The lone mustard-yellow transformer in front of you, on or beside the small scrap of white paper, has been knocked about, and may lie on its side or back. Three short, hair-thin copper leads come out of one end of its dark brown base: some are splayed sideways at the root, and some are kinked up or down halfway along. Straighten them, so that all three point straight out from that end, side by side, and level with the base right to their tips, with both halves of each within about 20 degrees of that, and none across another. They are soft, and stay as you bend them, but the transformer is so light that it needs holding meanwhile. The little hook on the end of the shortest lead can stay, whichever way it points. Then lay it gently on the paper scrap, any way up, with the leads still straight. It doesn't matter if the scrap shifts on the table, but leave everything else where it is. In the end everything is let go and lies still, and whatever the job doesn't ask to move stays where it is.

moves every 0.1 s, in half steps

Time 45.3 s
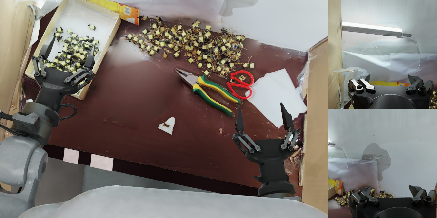C578 R549711301493525597600500507090e575654146 L450711336525525594597499475090e411692179

L500500500500500500460
L500500500500500500460
L500500500500500500460
L500500500500500500465
L500500500500500500477
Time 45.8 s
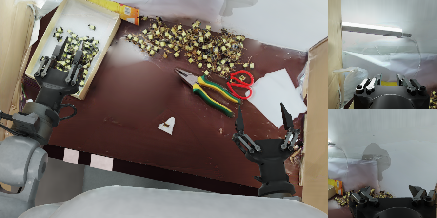C578 R549711301493525597600500507090e575654146 L450711336525525594597499475036e411692179

L500500500500500500489
hold
hold
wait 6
L506500499500502500500e500502502
L522504498500508504500e500504504
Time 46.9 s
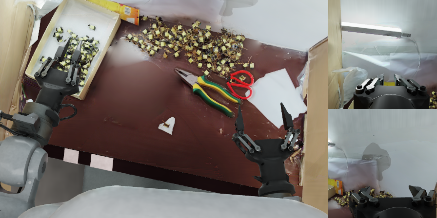C578 R549711301493525597600500507090e575654146 L451711336526525593596499474025e411692180

L546508496501516508500e501508510
L568514492499522510500e501512516
L585520487499530514500e502516520
L601526480500536518500e504518524
L606536471498538522500e504520528
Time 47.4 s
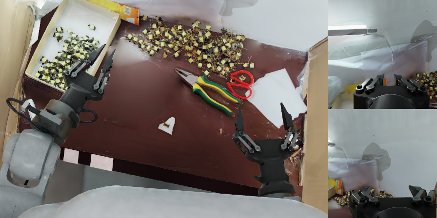C578 R549711301493525597600500507090e575654146 L471717332545531584585513450025e412696184

L611542461496542524500e505522532
L610550453494544527500e505522536
L604556447494544529500e505524538
L593562440495544531500e505522540
L579566437493544535500e504522542
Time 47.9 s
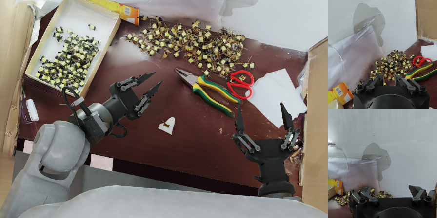C578 R549711301493525597600500507090e575654146 L495730319562547562556528422025e413701192

L563568437491542537500e506522546
L547564440491538537500e506520546
L529564443493534537500e506518544
L516558449493530537500e504516542
L502554456493526537500e504514542
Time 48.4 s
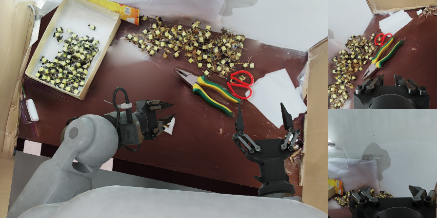C578 R549711301493525597600500507090e575654146 L504748303557574536515534407025e414705204

L495544464495522535500e505514540
L488538471495516533500e505510536
L486528477496514528500e505510532
L485522483498510524500e502506528
L487516489500508520500e502506522
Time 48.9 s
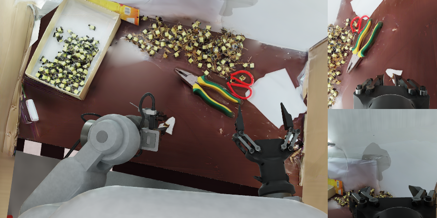C578 R549711301493525597600500507090e575654146 L500757296536590526491531406025e415708213

L489512491499506514500e501504516
L494506495499502508500e501502510
Le500502504
hold
hold
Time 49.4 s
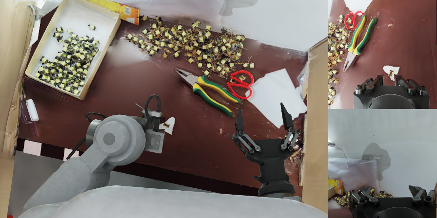C578 R549711301493525597600500507090e575654146 L498758295532591525487530406025e415709215

hold
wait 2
R489510493495498512460
R479518486490498525460
R464530477483496538470
R453538472478496548489
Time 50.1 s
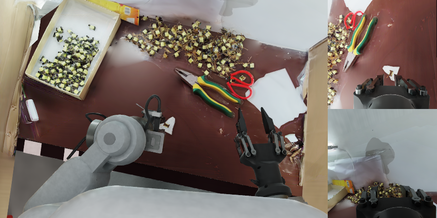C578 R543716298485532594597524507050e577653146 L498758295532591525487530406025e415709215

R453538468476494552500e510486499
R453538468478494552500e508490501
R459540469478496550500
R455544468476496550500
R455540470478494550500
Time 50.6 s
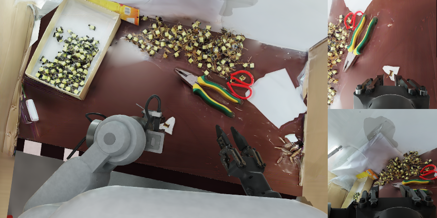C578 R530726289463538585573569501049e580651147 L498758295532591525487530406025e415709215

R455540472478494550500
R457542471478496550500
R455540472478496550500e499532512
R455542470478494550500e493538513
R458540473478496552500
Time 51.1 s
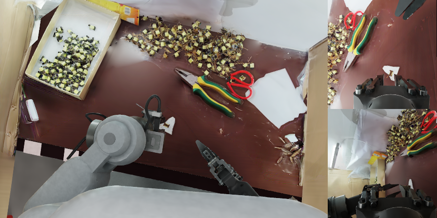C578 R517736281442532575532593486049e582657150 L498758295532591525487530406025e415709215

R470534482483498538500
R481524490490498523500
R490510495495500512500e486516501
R498506500e486508497
hold
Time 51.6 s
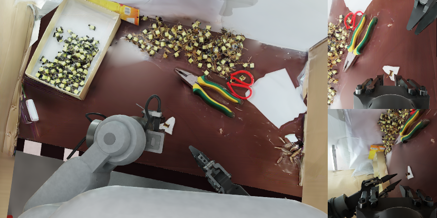C578 R514740279437527572518596479049e581662152 L498758295532591525487530406025e416709215

hold
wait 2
L504520502496502504500e509504513
L510554505491506515500e527512540
L513560507489506517500e532514547
L508534503495504508500e518508527
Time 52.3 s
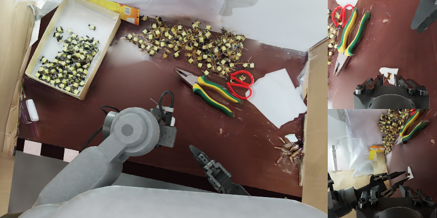C578 R514740279437527573518596479049e581663152 L500767296525595519482524405025e419711221

L500510502
hold
hold
hold
L498500500500500500475
L498500500500500500475
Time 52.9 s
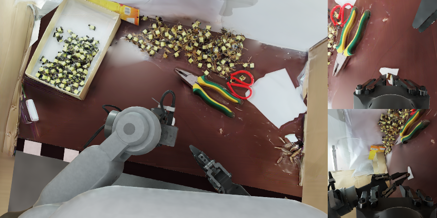C578 R514740279437527573518596479049e581663152 L500767296525595519482524405013e420711221

L500500500500500500486
L500500500500500500490
L500500500500500500490
L500500500500500500490
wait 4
L500490500e500500504
L500474500e501502510
L500466502e501502512
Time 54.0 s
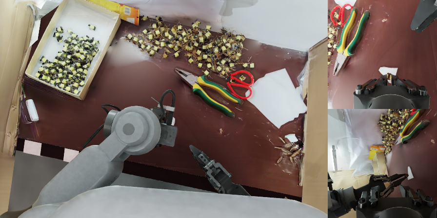C578 R514740279437527573518596479049e581663152 L500765295524595519482523405011e420711222

L502478504e501502508
L502492504
L502496502
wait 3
L512492495497498486490
L521488490492496471490
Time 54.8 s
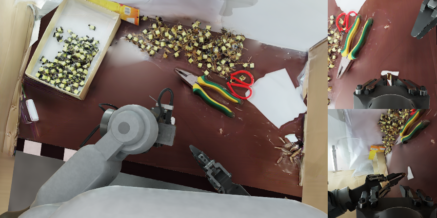C578 R514740279437527573518596479049e581663152 L503762295532593517484523404011e419710220

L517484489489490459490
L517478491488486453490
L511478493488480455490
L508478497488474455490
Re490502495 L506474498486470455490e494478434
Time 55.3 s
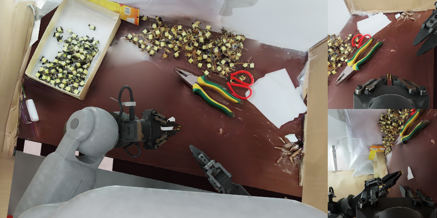C578 R514740279437527572518596479049e581663152 L509755292566573516508515401005e420706202

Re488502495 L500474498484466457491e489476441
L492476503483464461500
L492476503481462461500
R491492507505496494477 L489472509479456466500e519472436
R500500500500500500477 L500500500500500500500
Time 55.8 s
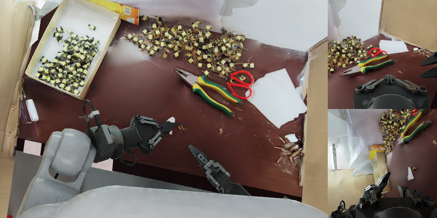C578 R513740279437527573519596480036e580663152 L509748293580553530539493408000e422700187

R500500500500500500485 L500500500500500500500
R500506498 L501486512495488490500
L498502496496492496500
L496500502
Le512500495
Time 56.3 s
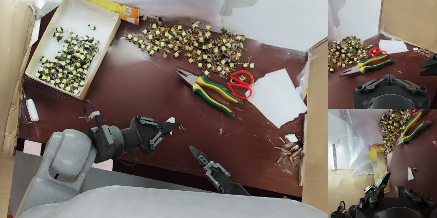C578 R514740279437528573520596481027e579663152 L509747294580551531541492409000e421700188

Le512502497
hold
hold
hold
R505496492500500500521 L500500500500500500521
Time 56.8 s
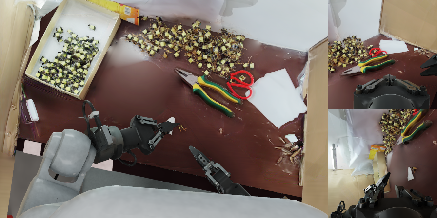C578 R514740279437527573520596481030e579663151 L509747294580551532541492409002e421700187

R511494485500500500521 L500500500500500500521
R513496483500500500515 L500500500500500500517e461500517
R509498485 Le450500520
R509500487
R509498487
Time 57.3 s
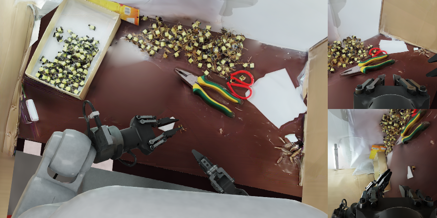C578 R516739276437527573519596481048e580660150 L509747294580551532541492409021e417700189

R511498487
R509498487 Le457498520
R505500494 Le461498519
hold
hold
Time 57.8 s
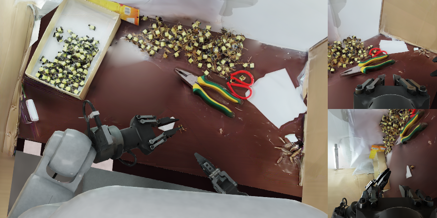C578 R517739274437527573520596481048e581658150 L509747294580551532541492409021e413700191

hold
hold
hold
hold
L506498499502506500500e499504510
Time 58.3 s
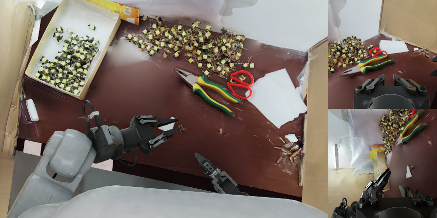C578 R517739274437527573520596481048e581658150 L509746294580551531540492409021e412700192

L522494498510518503500e500512526
L540494495523534508500e504522546
L549498488531550511500e507530564
L545508484536560519500e509532582
L529524486537566529500e512532593
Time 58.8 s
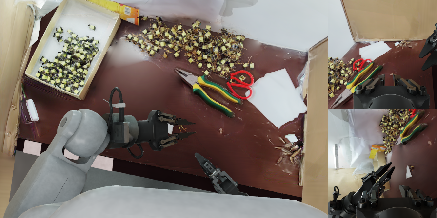C578 R517739274437527573520596481048e581658150 L518747290582557510499519402021e413706206

L507538491537568537500e512528599
L481548508538564543500e510520599
L458548522534558545500e510514594
L447542533528548544500e511508581
L451530536521534536500e509504563
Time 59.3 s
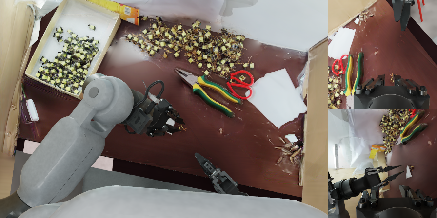C578 R517739274437527573520596481048e581658150 L509759294554584494441533427021e416710228

L468516525512520523500e505502540
L489506511505506508500e503500516
hold
hold
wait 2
L506512496501504506500e501500514
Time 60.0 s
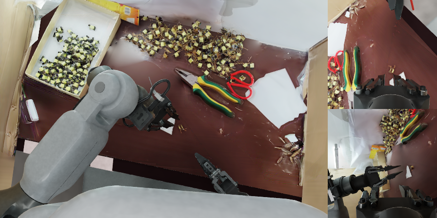C578 R517739274437527573520596481048e581658150 L506760296547588495434531431021e416710233

L517532491503514516500e504498544
L521546490506522524500e506496566
L511542493506518522500e505494556
L504520496503508512500e502498526
L500506498
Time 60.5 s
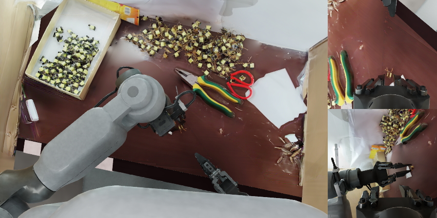C578 R517739274437527573520596481048e581658150 L509768295534594493423523441021e417709243

hold
hold
hold
L502500502500500500480
L500500502500500500480
L500500500500500500489
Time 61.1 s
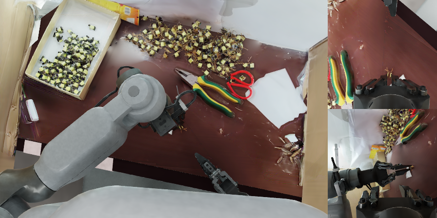C578 R517739274437527573520596481048e581658150 L509768295533594493423523441011e417710242

L500500500500500500490
L500500500500500500490
L500500500500500500490
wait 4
L506496501503498494490e497502482
L518484504512494479490e495506442
L525468510521488464490e491504394
L511452511525482460490e491496364
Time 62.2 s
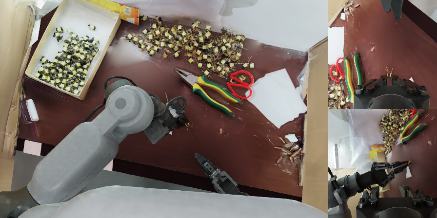C578 R517739274437527573520596481048e581658150 L514764297550586507432543441011e416710229

L489442513527482464490e490486358
L475444510526484472490e492478378
L476460506517488483490e493480420
L488482501505496494490e497492468
L494494502
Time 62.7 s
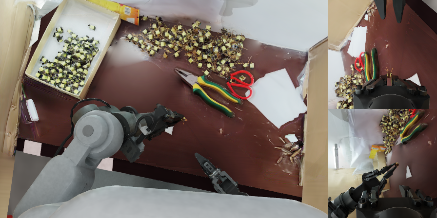C578 R517739274437527573520596481048e581658150 L510755299562574524447563443011e415707207

hold
hold
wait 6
L498500502498496500490e504500498
L493504511496488500490e508502497
L488508521492478499490e512502497
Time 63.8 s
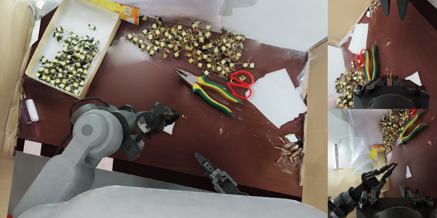C578 R517739274437527573520596481048e581658150 L509755300562575525449562440011e415707207

L480514528486468499490e518504498
L473520532482460500490e522506498
L469522533480454500490e526506498
L462526529476450500490e528506498
L462528521474448498490e530506497
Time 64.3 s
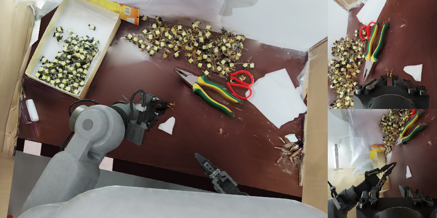C578 R517739274437527573520596481048e581658150 L502759308551579534477550417011e421708206

L463528515474450498490e528504498
L466530505474452496490e528504498
L470528501474454496490e526504498
L473526494476460498490e524502498
L483520491480468498490e520502498
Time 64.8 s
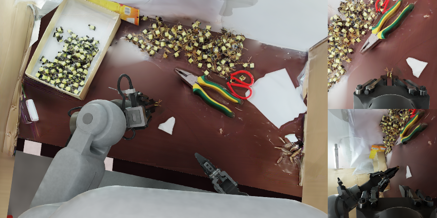C578 R517739274437527573520596481048e581658150 L492766310537587533520528406011e428709206

L487516491484474497490e516502499
L494512495490484499490e510500499
L498506496496494498490e504500500
hold
hold
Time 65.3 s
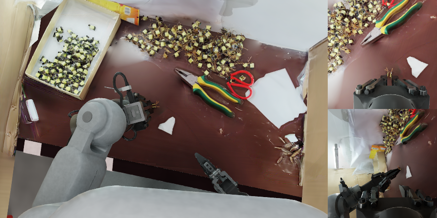C578 R517739274437527573520596481048e581658150 L491767309535588532529522407011e429709206

hold
hold
L500502500500500500514
L500502500500500500512
L500502498500500500510
hold
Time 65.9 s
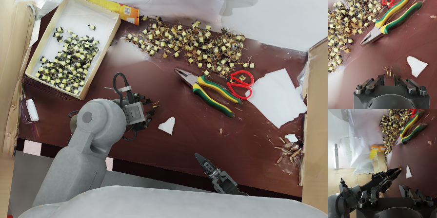C578 R517739274437527573520596481048e581658150 L491768309535588532529522407022e429709206

hold
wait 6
L502498502493502491500
L502498502486506481500
L495500508484506479500
L495504506484506477500e463504541
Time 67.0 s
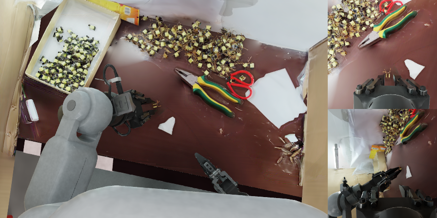C578 R517739274437527573520596481048e581658150 L493767308547585523528511404022e429710209

L497506506486504481500e453502540
L490510505489504489500
L498504502494504495500
L496504502
hold
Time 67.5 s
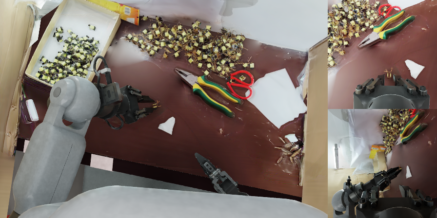C578 R517739274437527573520596481048e581658150 L493768309556581515525500403022e422710215

hold
hold
L498500500500500500478
L498500500500500500478
L500500500500500500488
L500500500500500500492
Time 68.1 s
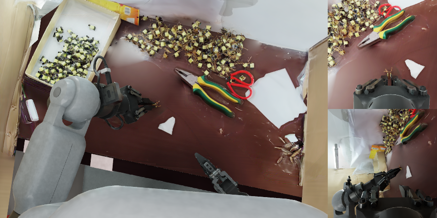C578 R517739274437527573520596481048e581658150 L492768309556581515525500403009e422710215

L500500500500500500492
L500500500500500500492
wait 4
L500488500
L500476500
L500464504518502497492
L502460504536504495492e459480447
L501456494546506496492e443468424
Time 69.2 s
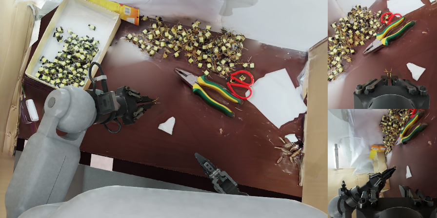C578 R517739274437527573520596481048e581658150 L492761311558577528524517404009e417707208

L503448490552510496492
R493494509500500500482 L507444483554510494492
R485488517500500500482 L503448484554508494492
R474478530502500502488 L502452482552508494492e452446430
R469476537 L502458480552508494492e453448444
